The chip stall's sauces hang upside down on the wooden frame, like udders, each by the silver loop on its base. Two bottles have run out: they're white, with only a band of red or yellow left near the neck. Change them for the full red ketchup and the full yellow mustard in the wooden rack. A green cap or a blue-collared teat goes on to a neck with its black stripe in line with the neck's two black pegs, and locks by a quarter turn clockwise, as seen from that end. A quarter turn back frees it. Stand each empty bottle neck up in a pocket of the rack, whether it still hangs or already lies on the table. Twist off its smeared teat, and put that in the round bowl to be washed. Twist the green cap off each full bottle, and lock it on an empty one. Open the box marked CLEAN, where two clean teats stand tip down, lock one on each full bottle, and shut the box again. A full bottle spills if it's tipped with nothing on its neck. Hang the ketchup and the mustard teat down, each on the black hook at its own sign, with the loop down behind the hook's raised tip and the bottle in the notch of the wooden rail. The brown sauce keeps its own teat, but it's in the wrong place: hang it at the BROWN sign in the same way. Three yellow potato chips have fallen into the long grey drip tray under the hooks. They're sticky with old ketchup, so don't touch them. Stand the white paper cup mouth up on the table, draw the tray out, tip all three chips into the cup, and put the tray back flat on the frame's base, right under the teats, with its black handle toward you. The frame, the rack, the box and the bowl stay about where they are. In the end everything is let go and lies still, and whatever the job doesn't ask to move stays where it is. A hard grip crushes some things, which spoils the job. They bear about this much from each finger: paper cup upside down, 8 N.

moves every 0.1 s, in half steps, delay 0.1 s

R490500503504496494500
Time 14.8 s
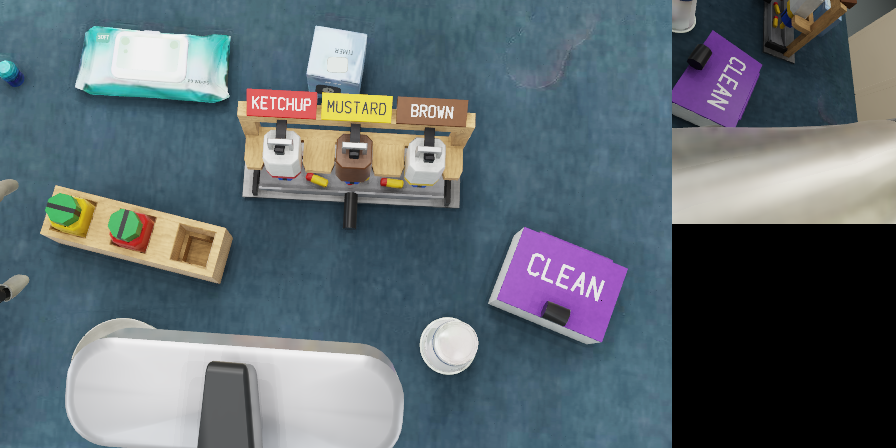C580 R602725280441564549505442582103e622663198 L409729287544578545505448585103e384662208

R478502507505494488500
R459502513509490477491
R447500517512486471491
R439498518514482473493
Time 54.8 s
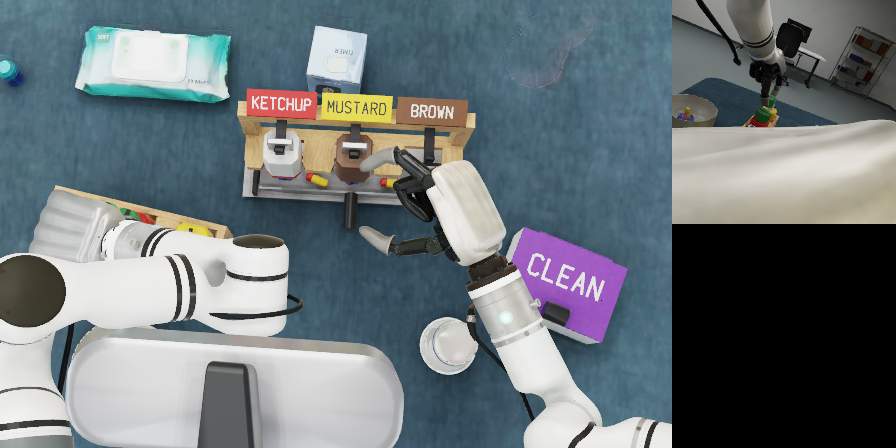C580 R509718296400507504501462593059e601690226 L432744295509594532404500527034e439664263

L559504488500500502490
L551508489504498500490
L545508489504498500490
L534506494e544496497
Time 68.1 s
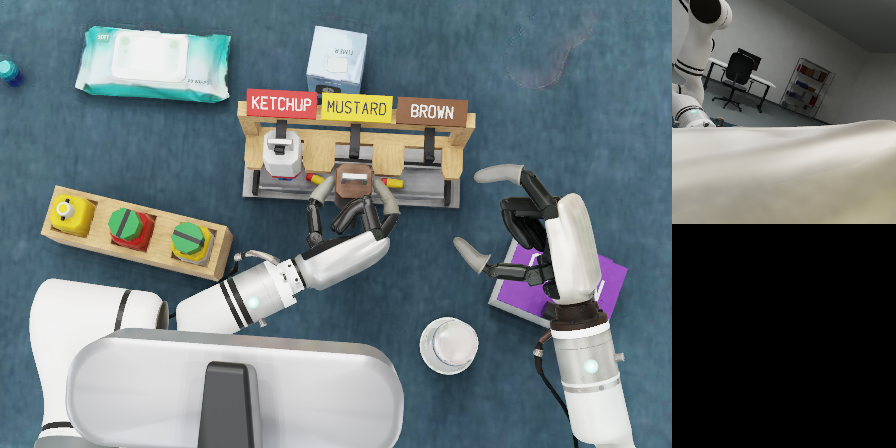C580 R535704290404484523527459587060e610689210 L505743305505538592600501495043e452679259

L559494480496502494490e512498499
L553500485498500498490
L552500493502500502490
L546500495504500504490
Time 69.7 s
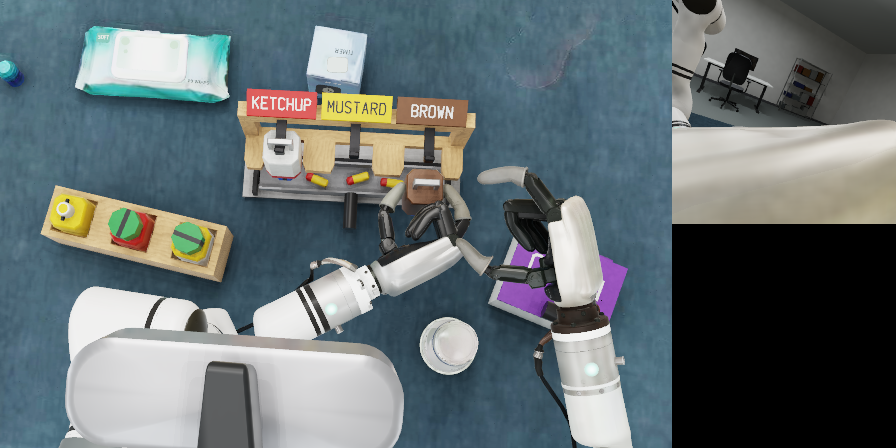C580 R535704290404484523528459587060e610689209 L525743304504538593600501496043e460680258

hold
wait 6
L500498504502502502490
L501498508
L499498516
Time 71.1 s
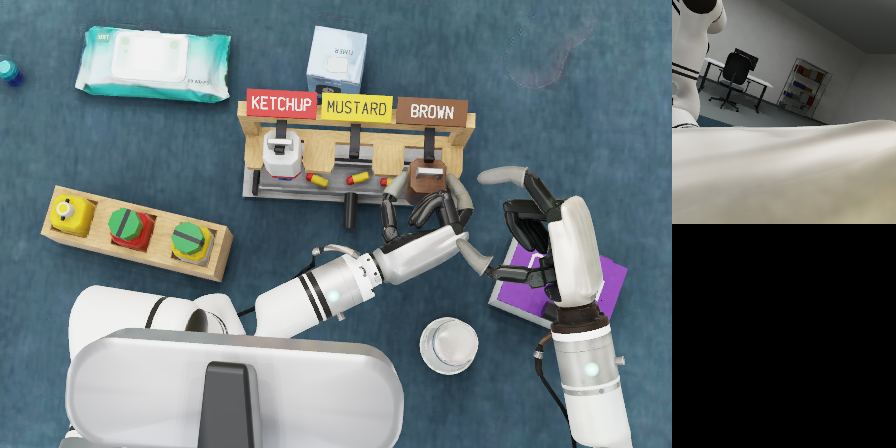C580 R535704290404484523528459587060e610689209 L526743308505537593600501494043e460679258

L500496528e486504501
L498500526
L497500520
L497500514
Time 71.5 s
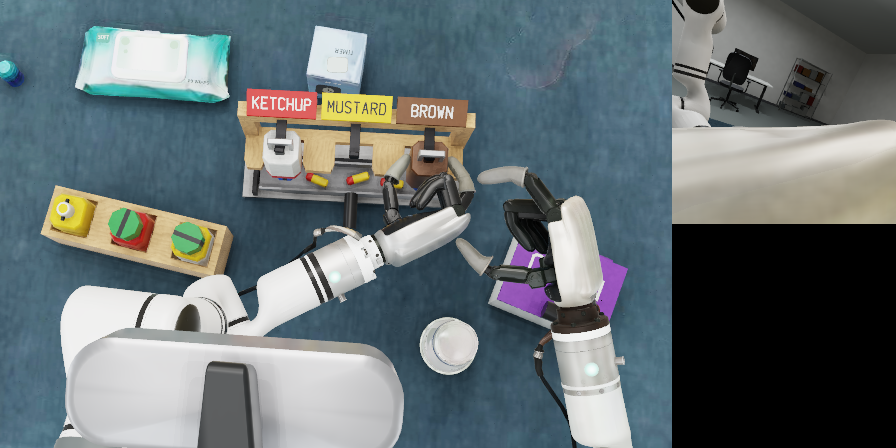C580 R535704290404484523528459587060e610689209 L526742313505537593600501494043e458679258

L496508506
L496514500
L498518498
L498516498
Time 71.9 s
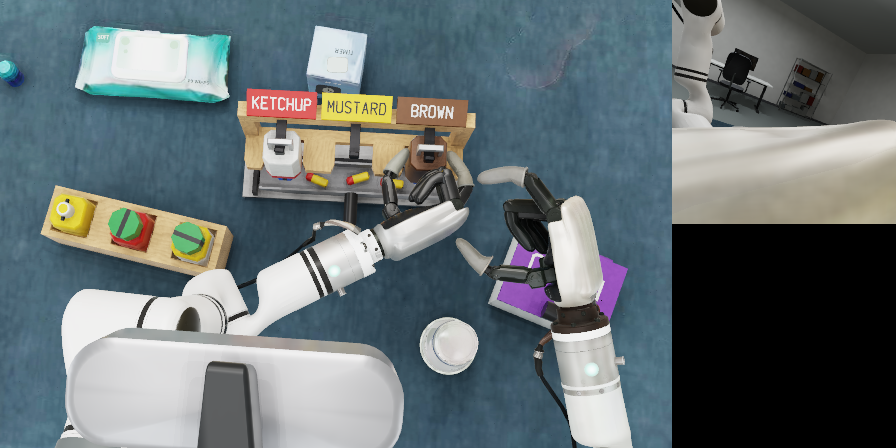C580 R535704290404484523528459587060e610689209 L526743315505537593600501494043e458680258

L498510500
L498506500e490508499
Le490506499
L496500502
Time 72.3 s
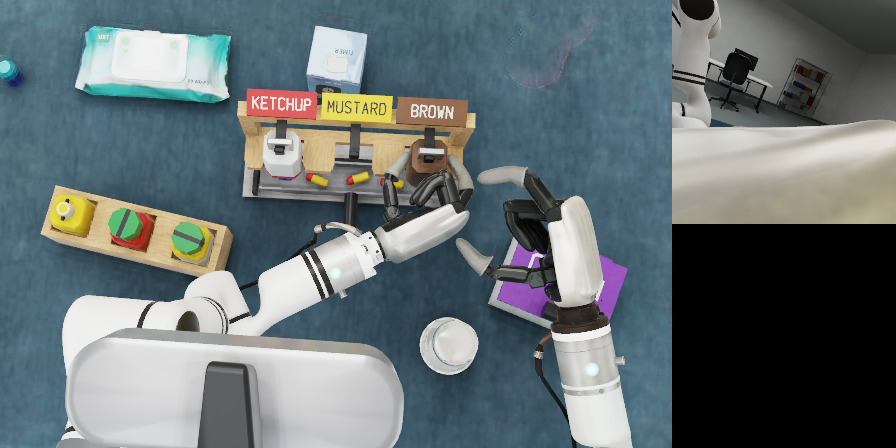C580 R535704290404484523528459587060e610689209 L527745314505537593600501494043e458683257

L496498504
L496498502
L496500502
hold
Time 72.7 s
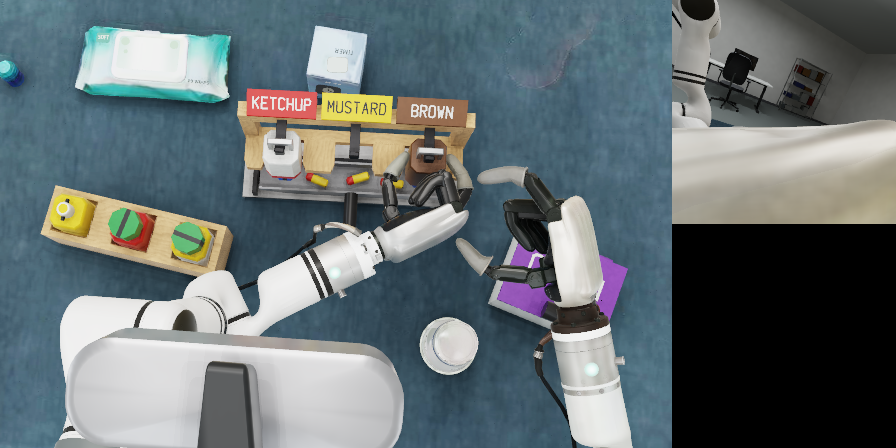C580 R535704290404484523528459587060e610689209 L526745314505537593600501494043e457683257

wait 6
L500500500500500498526
L500500500500500498526
L502502498500500500521
L502504496500500502506
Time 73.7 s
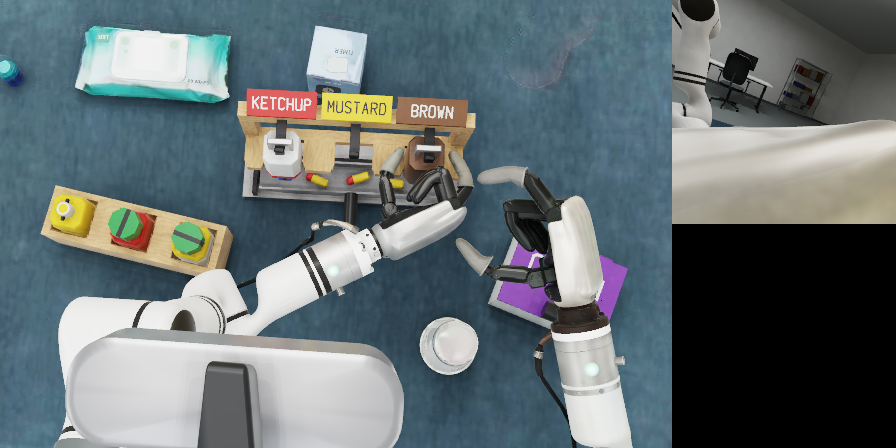C580 R535704290404484523528459587060e610689209 L526744315505536593600500495056e457683257

L502504496
hold
hold
L499500480
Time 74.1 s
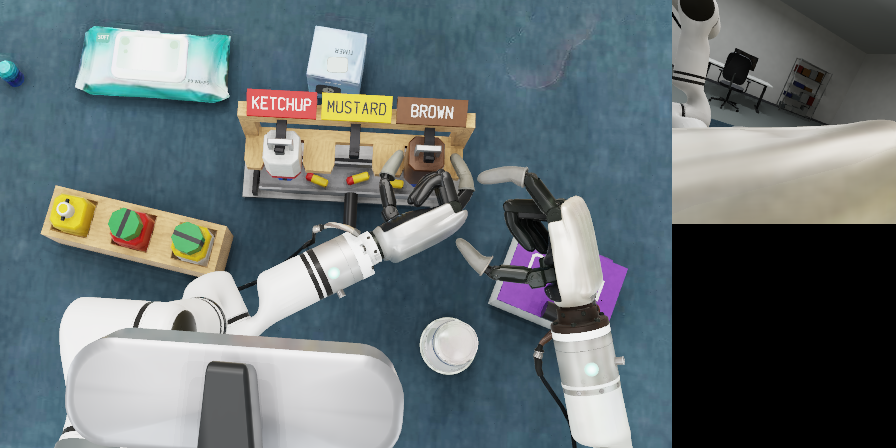C580 R535704290404484523528459587060e610689209 L526745314505536593600501495057e457683257

L497500458
L497498448
L495496450
R506508498499496492500 L496498472
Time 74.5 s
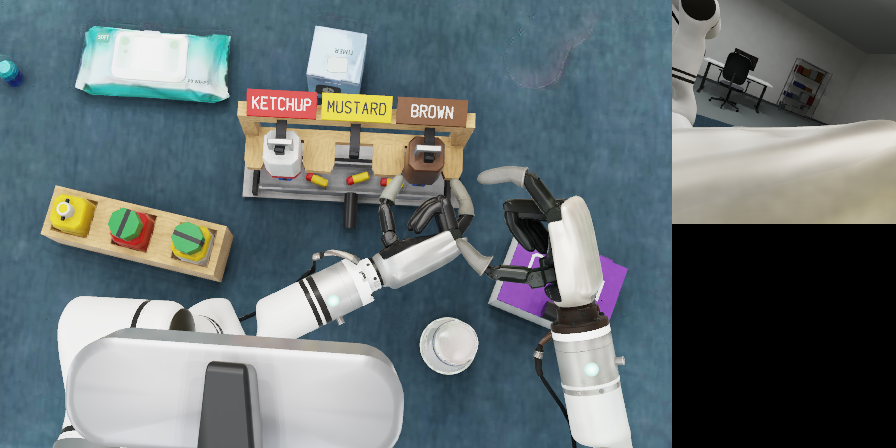C580 R535704290404484523528459587060e611689210 L526745305505536593600502494057e457683257

R510514495501492486500 L498498494
R517526489504486474500 Le486502501
R521534485506482466500 Le484502501
R525536486504482464496
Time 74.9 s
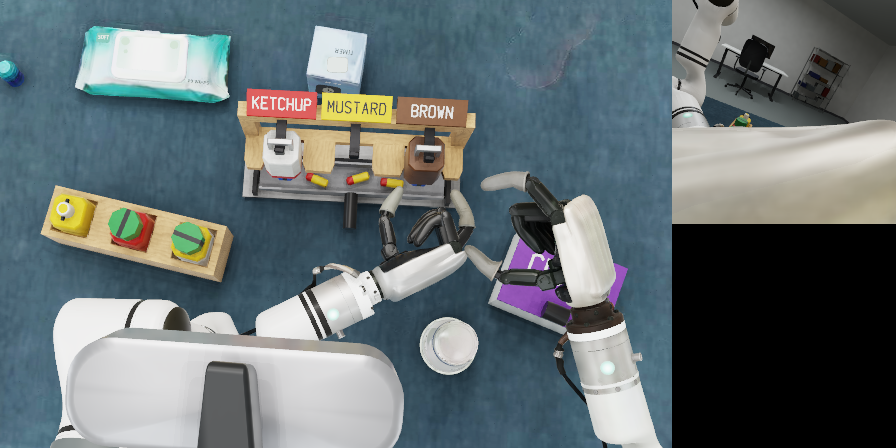C580 R538708288401496516516454587060e613683211 L526745303505537593600501495057e456683257

R523536487504482464500
R525536484506482464500
R525538484506480464500
R525538486504480464500
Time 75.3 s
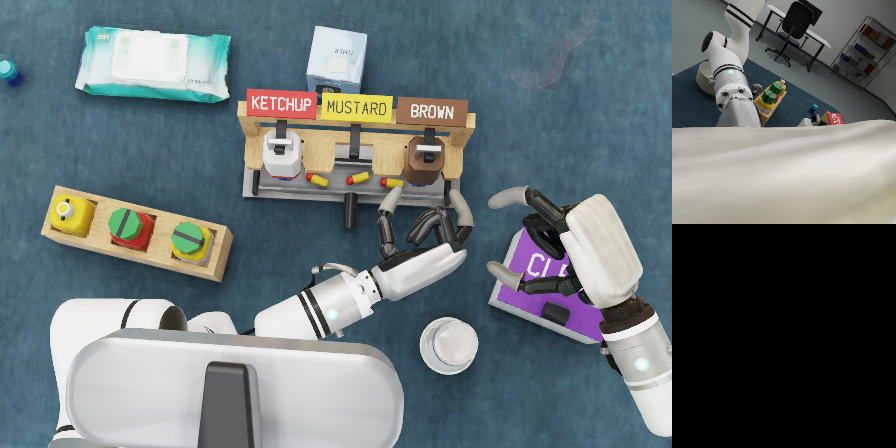C580 R543715285402521504493450586060e617673213 L525745303504536593600501495057e455683257

R525536486504482464500
R525536484504482466494
R525536484504482466494
R525536486506482464500
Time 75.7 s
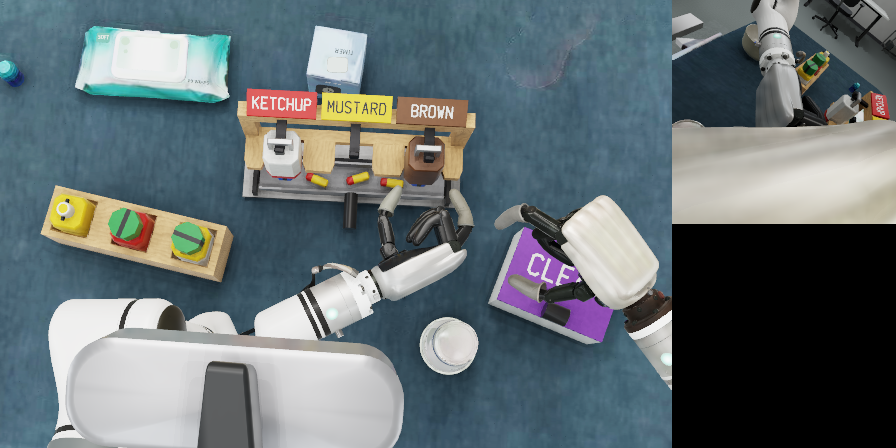C580 R548722282411545493469452582056e618665216 L525745303504536593600501495057e454683257

R527536486506482464500 Le488504499
R527536484504482464500 Le486504499
R527538486504482464500
R525536486504482466494
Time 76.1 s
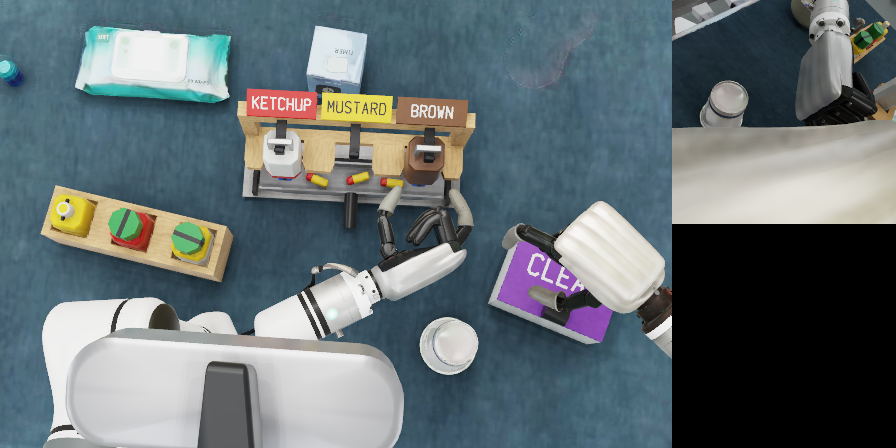C580 R553730279427566484447460575055e618658219 L525745303504536593600501495057e453683257

R525536486504482466494
R527536484506482464500
R527536486506482464500
R525534484504482466500
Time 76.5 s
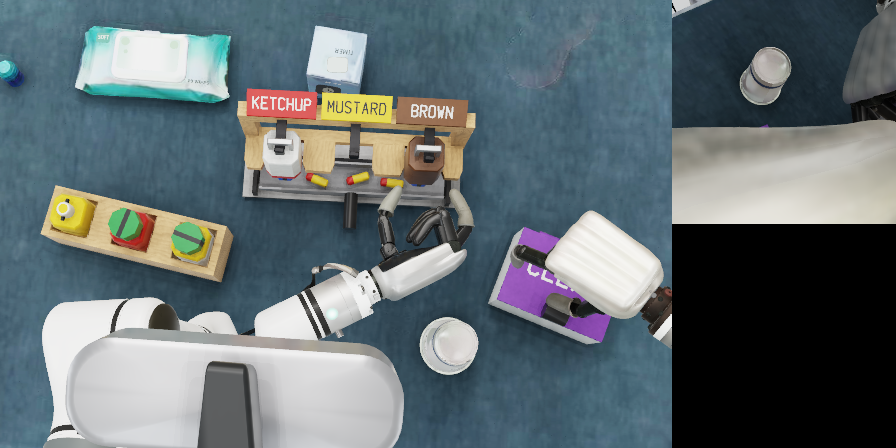C580 R558737276449583479429473565049e616652222 L525745303505536593600501495057e453683257

R525534484504482466500
R525536484504482466500
R525536484504482466500
R525534484504484466500
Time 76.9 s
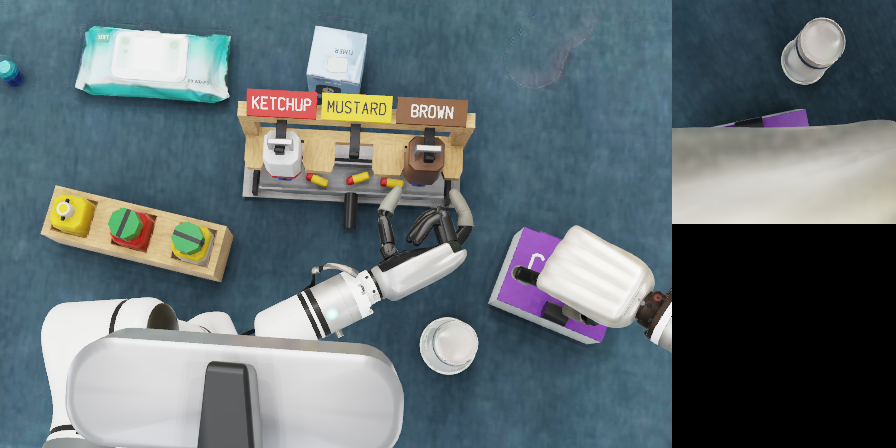C580 R563745273474594478417490554049e615647224 L525745303505536593600501495057e453683257

R525534484504484466500 Le488504499
R521536487502486472500 Le488504499
R515536491501490480500
R509532491499494486500
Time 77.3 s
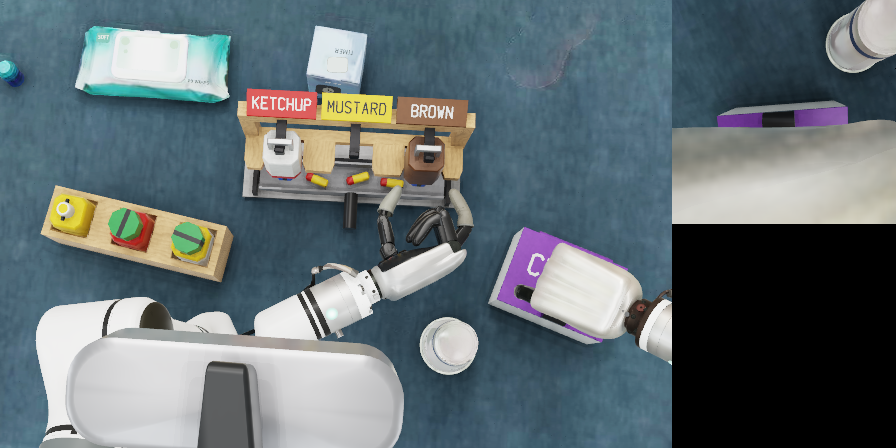C580 R568752271497598479411507545049e614644225 L525745303504536593600501495057e452684257

R505522492499496490500
R502518496
R500516500
R500516500
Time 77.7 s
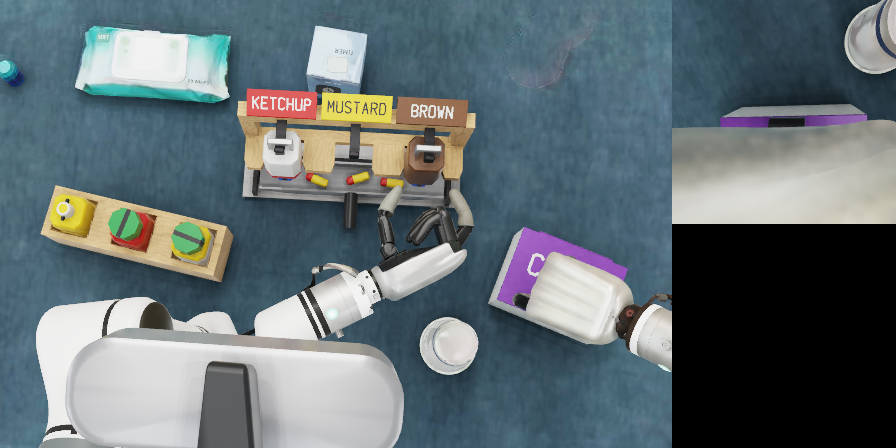C580 R569757270504598479410513542049e614646226 L525745303505536593600501495057e452684257

R500516500
R500514500
R500514502
R500510502
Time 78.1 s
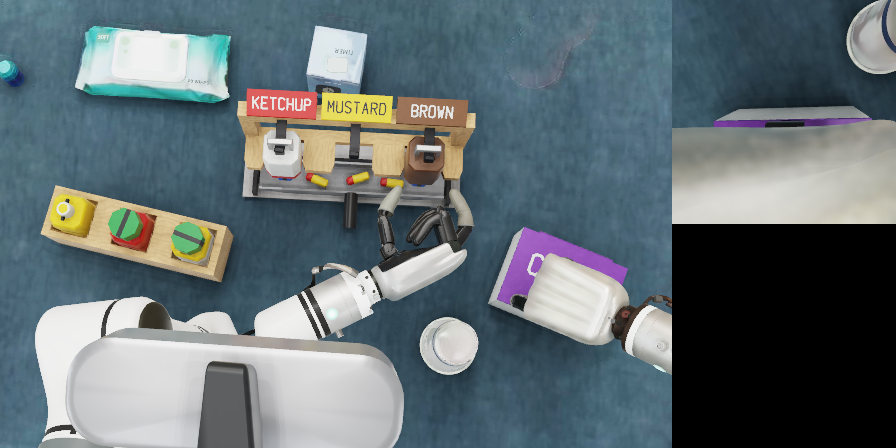C580 R569760270504598479410513542049e614649227 L525745303505536593600501495057e451684257

R500504500500500500460
R502502500500500500460 Le490504499
R502502500500500500475 Le490504499
R502500500500500500475
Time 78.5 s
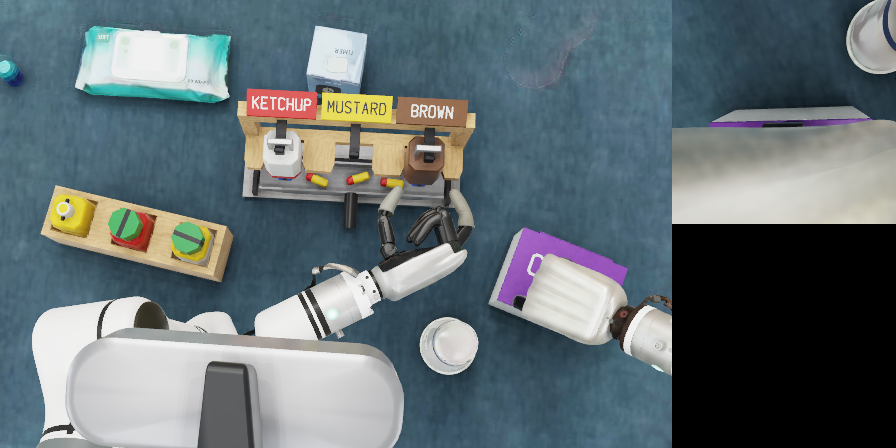C580 R569761270503598479410512543030e614650227 L525745303505536593600501495057e451684257

R502500502500500500475
hold
hold
hold
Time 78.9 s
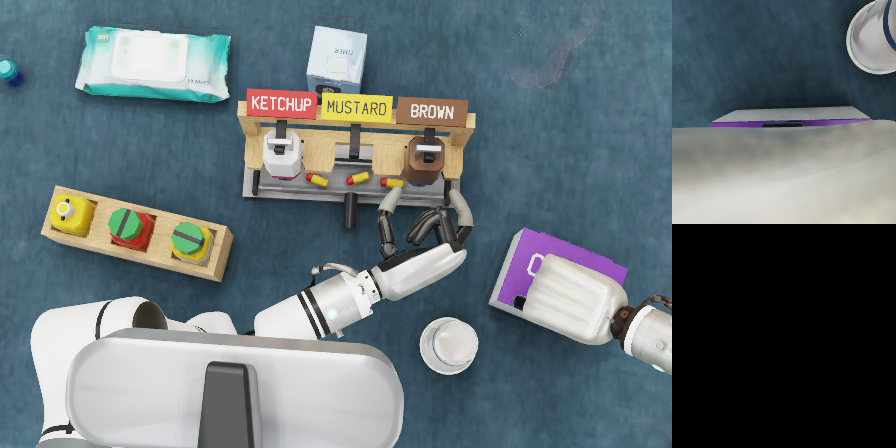C580 R569761270503598479410512542030e614650227 L525745303505536593600501495057e450684257

hold
R504482508
R507462514
R512444529
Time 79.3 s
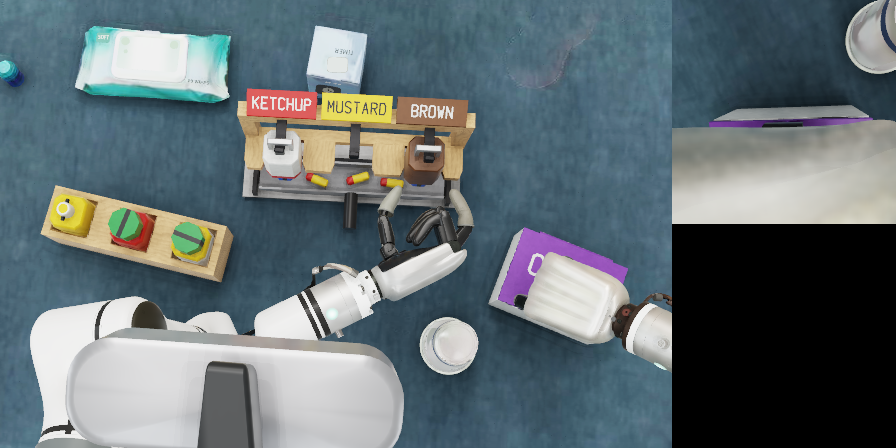C580 R569758271503598478410512542030e613648227 L525745303505536593600501495057e450684257

R517438539
R523442553
R526450560
R528462566
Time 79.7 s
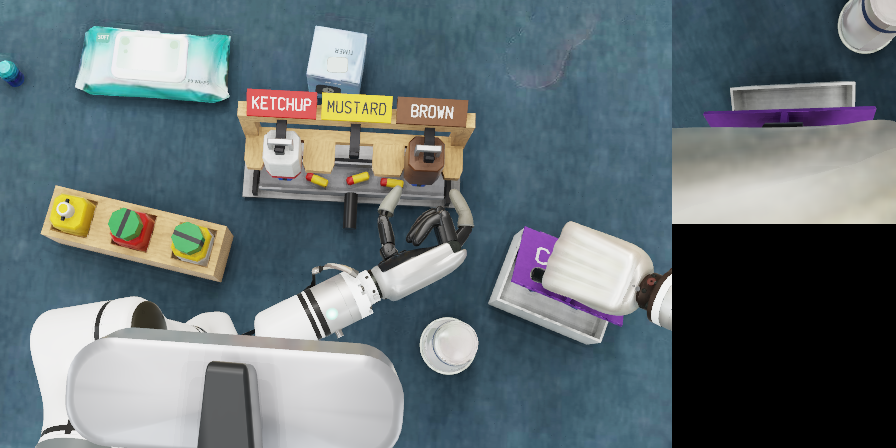C580 R572747278502597478410512543030e610640230 L525745303505536593600501495057e450684257

R528474566
R517490541
R514500531
R514502531
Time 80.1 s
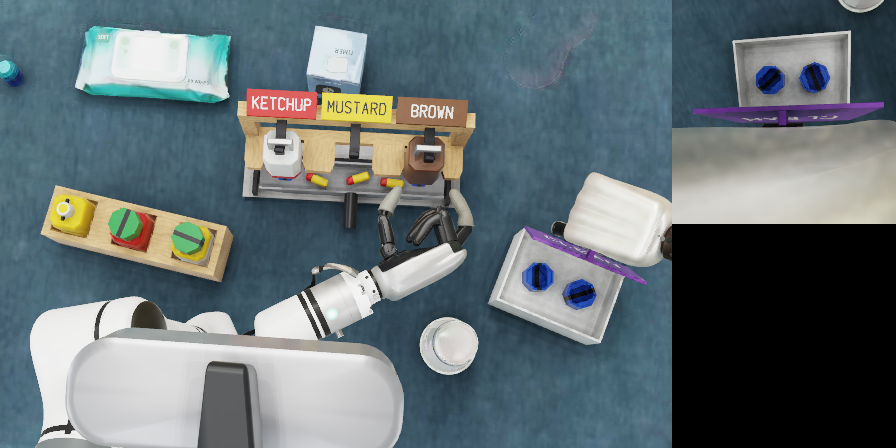C580 R577742290503598479411512543030e607639234 L525745303505536593600501495057e450684257

R514504531
R512504525
R505502514
R505504510
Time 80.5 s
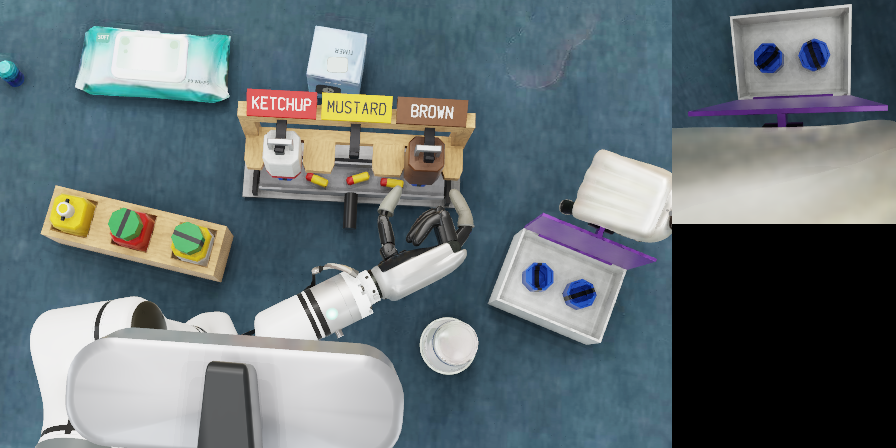C580 R580743296503598479410512543030e605643237 L525745303505536593600501495057e450684257

R507504512
R507506514
R507506512
R505504512
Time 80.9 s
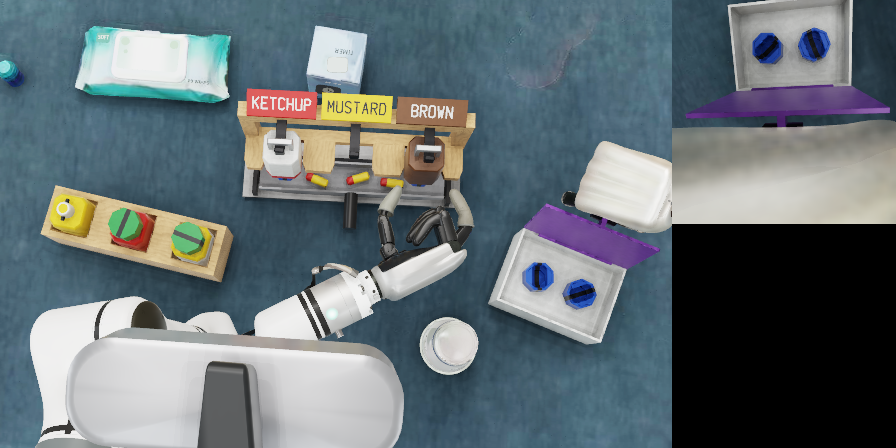C580 R581743299503598479410512543030e604646239 L525745303505536593600501495057e450684257

R505504512
R505504510
R502502504500500500520
R502500502500500500520
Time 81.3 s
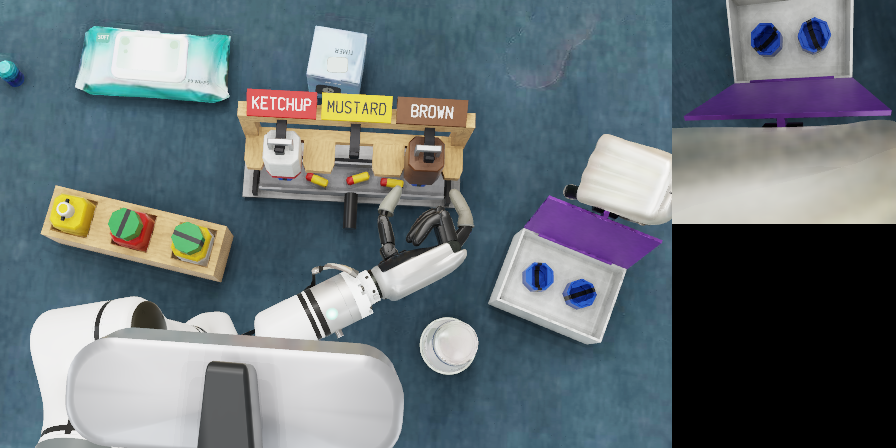C580 R581744301503598479410512543030e603648240 L525745303505536593600501495058e450684257

R502500500500500500515
R498502496500500500505
R496502494
R498500496
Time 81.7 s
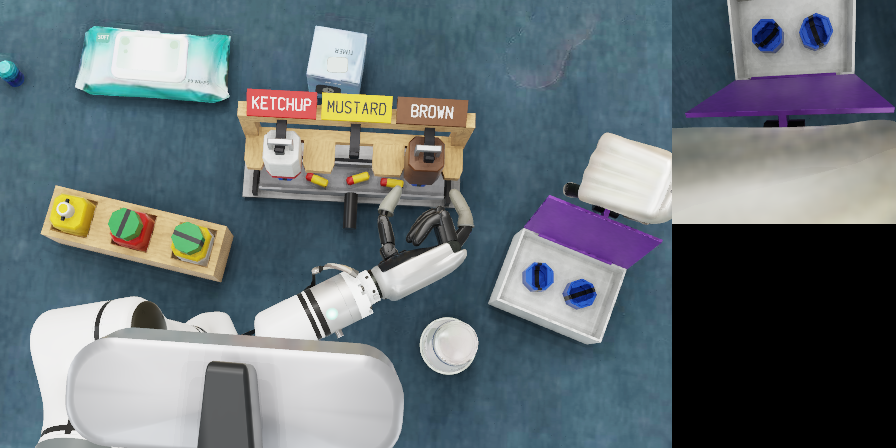C580 R582744301504598479410513543038e603648240 L525745303505536593600501495058e450684257

hold
hold
hold
hold
hold
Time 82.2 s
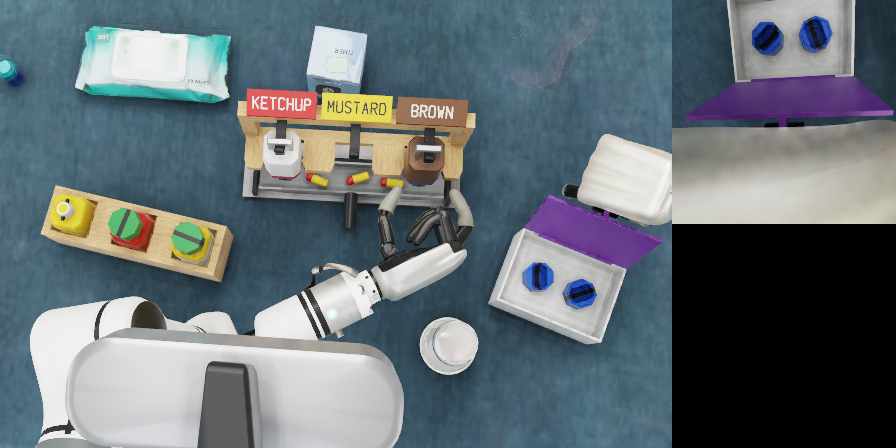C580 R582744301504598479410512543038e604648240 L525745303505536593600501495058e450684257

hold
R500476500
R498454500
R477428513504504506500
R455414521509508513500
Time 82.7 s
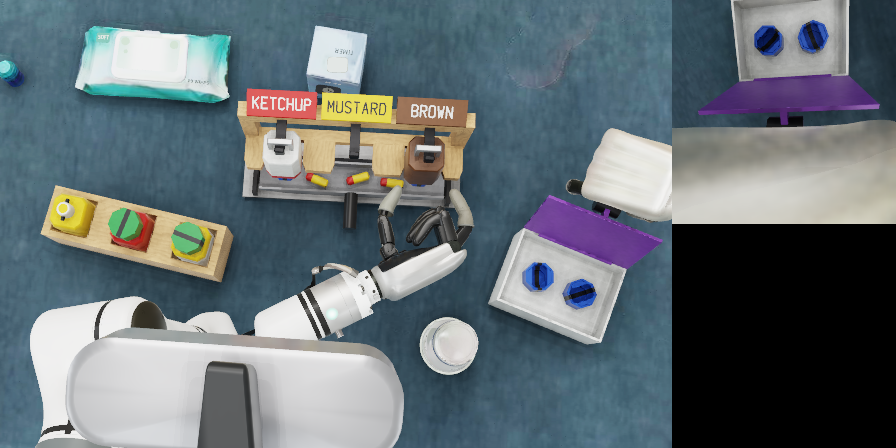C580 R581738301503598480411511544038e604643239 L525745303505536593600501495058e450684257

R440408532513512517500
R436412534515514517500
R432414534513514519500
R432416532513514519500
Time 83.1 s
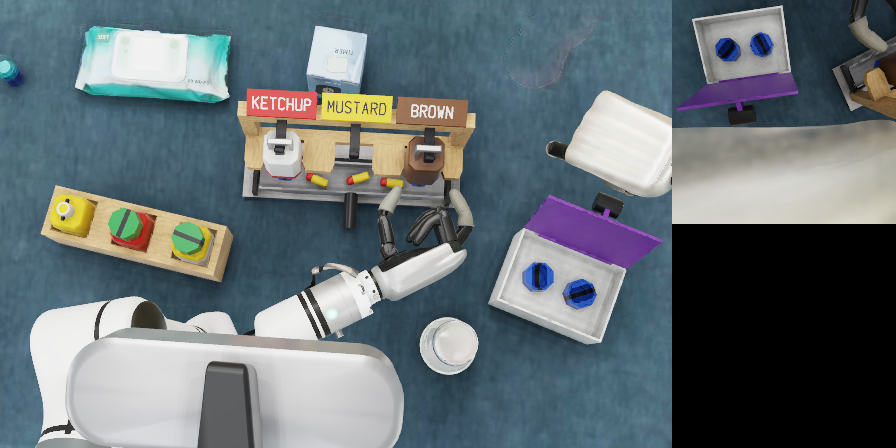C580 R569720307489599489414496552038e603632234 L525745303505536593600501495058e450684257

R432416534515514519500
R432414532513514519500
R432414532513514519500
R430414532513514519500
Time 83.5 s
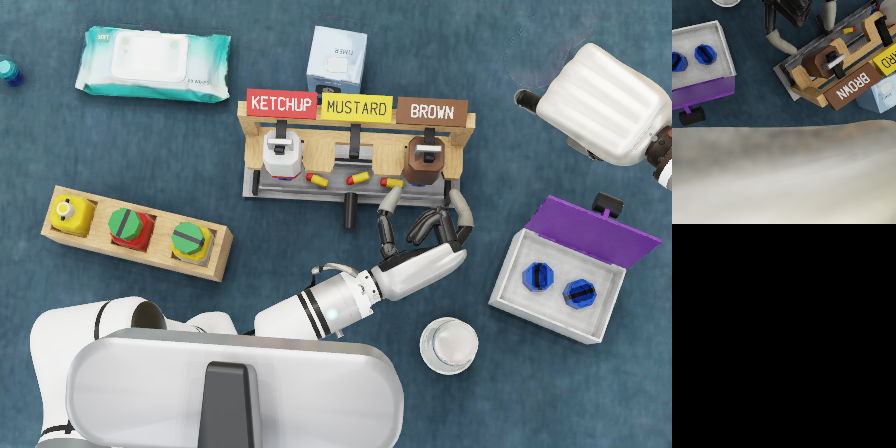C580 R555702315475597502422479559038e603625230 L525745303505536593600501495058e450684257

R430416531511514521500
R430416531513514521500
R432414528511516521500
R430414527510518523500
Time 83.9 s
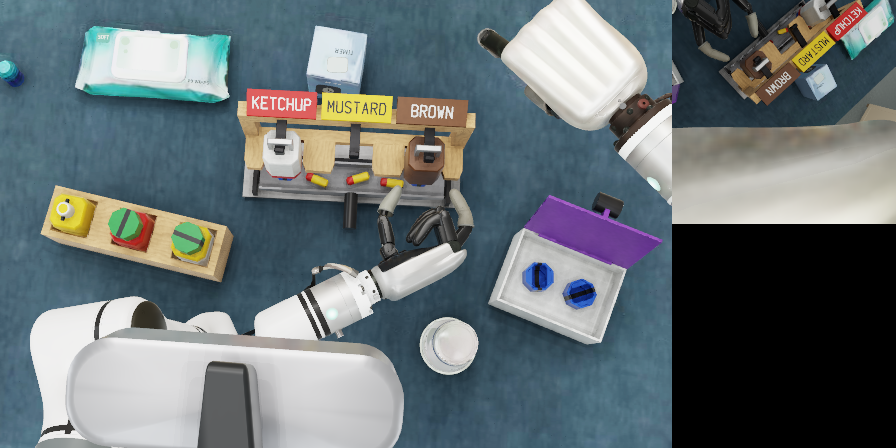C580 R541685322464592515432463563038e602622229 L525745303505536593600501495058e450684257

R429412525510522523500
R429412521508524526500
R437410516508526528500
R447416513506528526500
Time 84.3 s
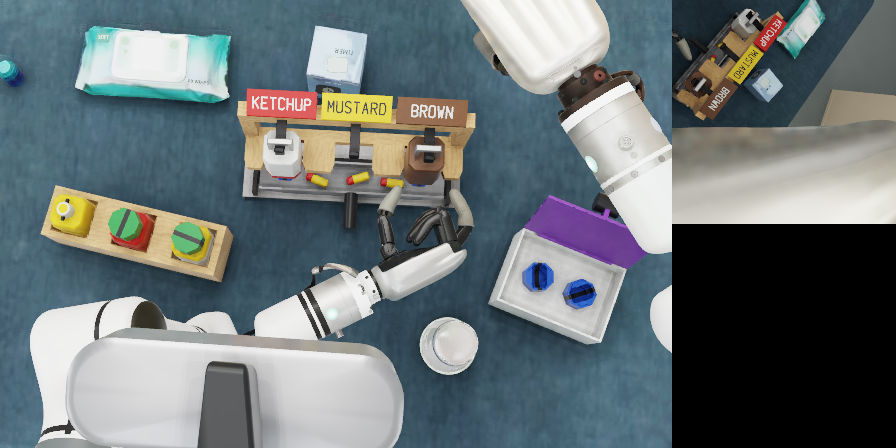C580 R528667327454584530450448570038e595617231 L525745303505536593600501495058e450684257

R460428507503532522500
R470438500501534520500
R487458491495534518505
R499470482491534517505
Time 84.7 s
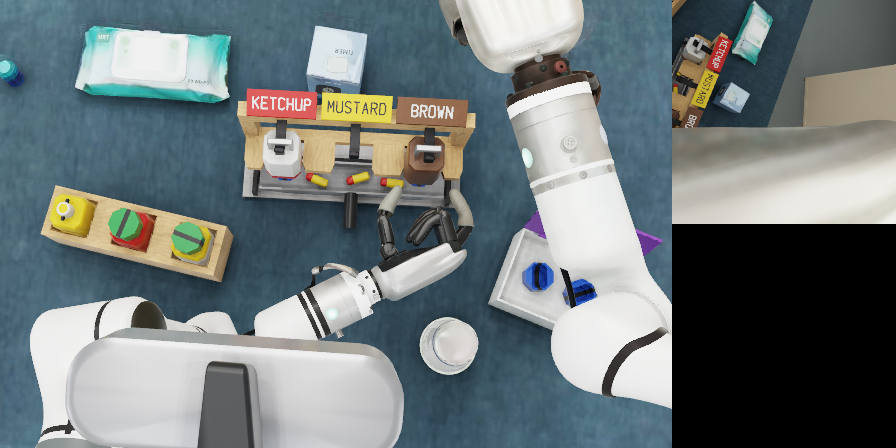C580 R521653328451576543476441577039e583610234 L525745303505536593600501495058e450684257

R512482475489534515500
R518490469487532513500
R530508466485532511500
R534516464487534511500
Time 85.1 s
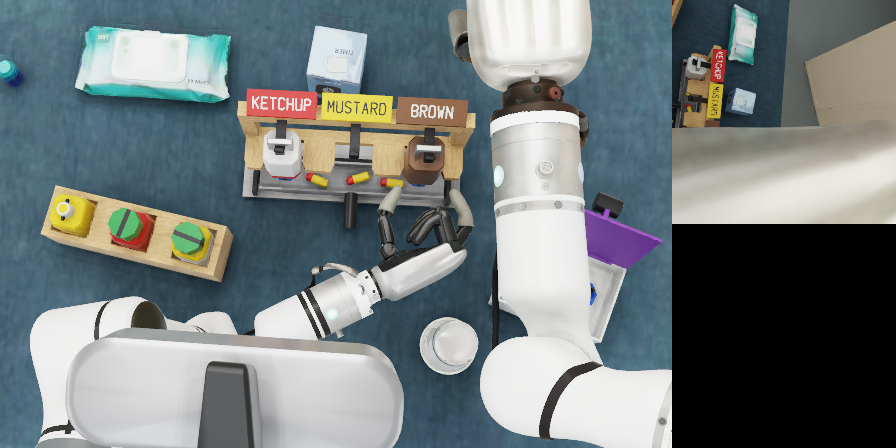C580 R525650323455576547502448585040e575606233 L525745303505536593600501495058e450684257

R538534464487534509500
R534544464486530507500
R524532474490520505500
R521536477492518504500
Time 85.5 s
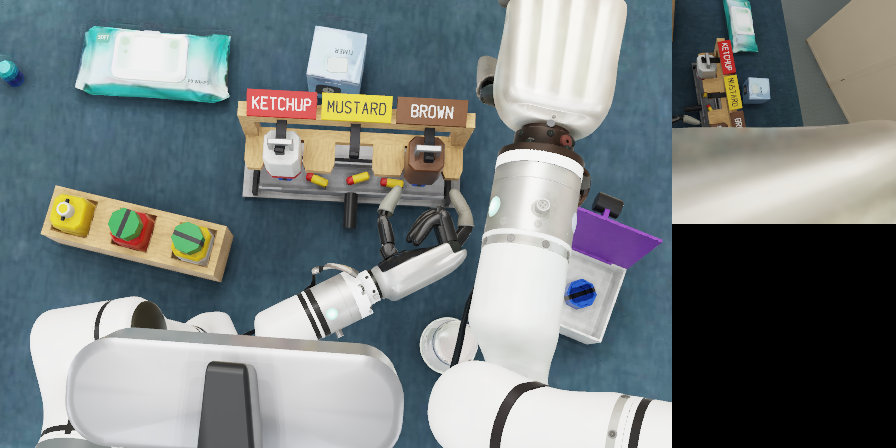C580 R533657316462578549525457587040e568605235 L525745303505536593600501495058e450684257

R528548472492520504500
R532556470488522503500
R530556472490520503500
R528556472492520503500
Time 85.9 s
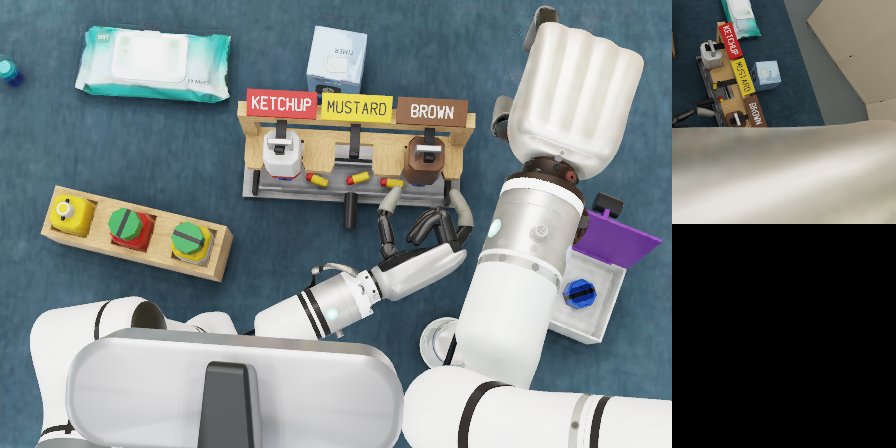C580 R539667311466580550539464585040e564607238 L525745303505536593600501495058e450684257

R530560472490520501500
R521540483494512500500
R521540485494512500500
R529552478494516502500
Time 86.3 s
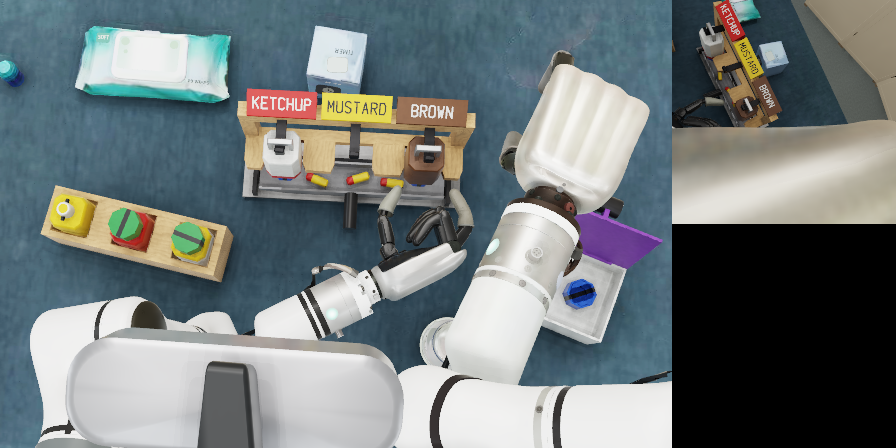C580 R543677306470582549549469582040e560611242 L525745303505536593600501495058e450684257

R532564474492516501500
R521542483494510498500
R521540485494510498500
R527552482494514500500e479518513
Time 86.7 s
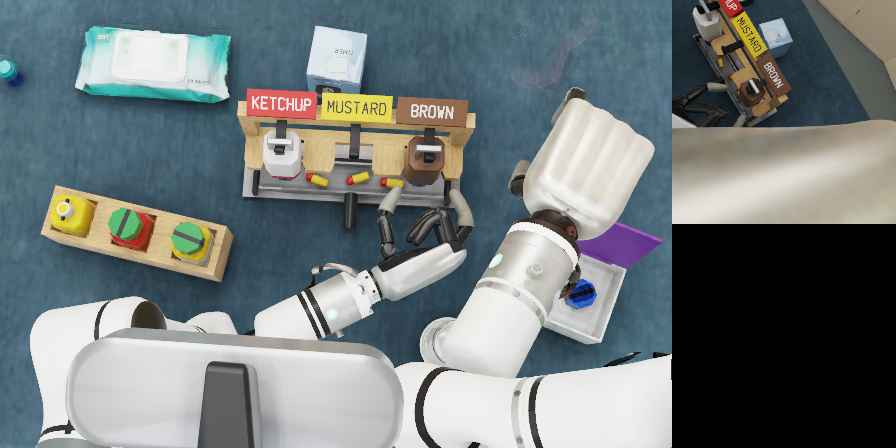C580 R548687302473583548557473578040e557616246 L525745303505536593600501495058e450684257

R531564476492516501500e475522516
R517540485494510500500
R517542485494508500500
R525554482496512500500
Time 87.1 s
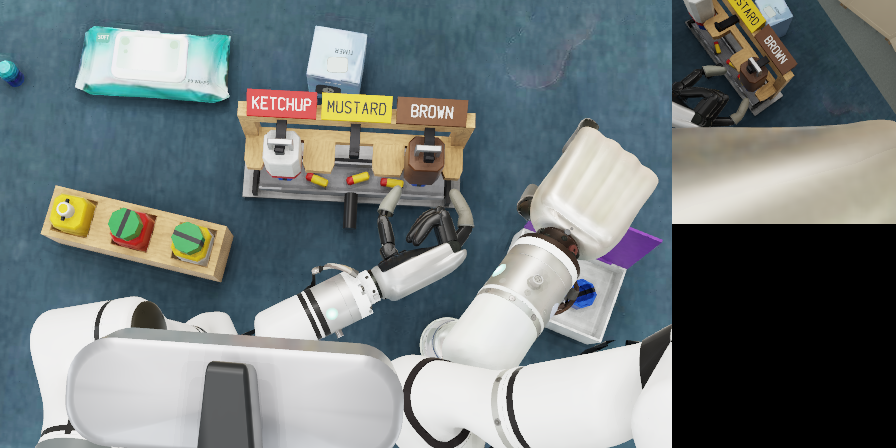C580 R552697298476585547564478574040e554620249 L525745303505536593600501495058e450684257

R531566476492514499500
R521542485494510498500e482518507
R519540485496510498500e482518507
R521552483496510500500
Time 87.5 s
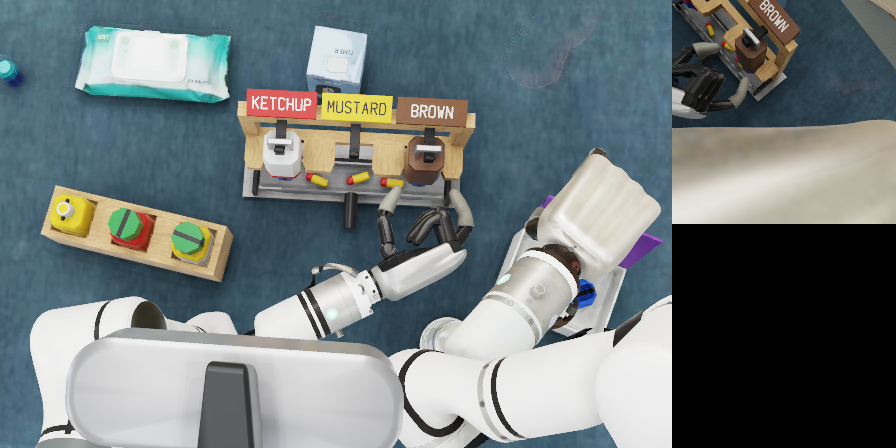C580 R557707294480587545570481569040e552627252 L525745303505536593600501495058e450684257

R529566476492512501500
R519542485496508500500
R517542487496510500500
R525554482494512500500
